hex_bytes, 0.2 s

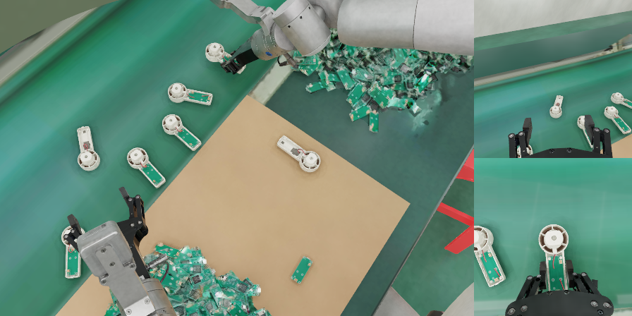R -12 762 539, -46 83 33, 60 1 80, 26. L -191 589 163, -51 24 82, 85 2 52, 71. Camera 804, 0 92 38, 100 0 0

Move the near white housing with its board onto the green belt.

7E07FE840800800800C9A800800800800800800000
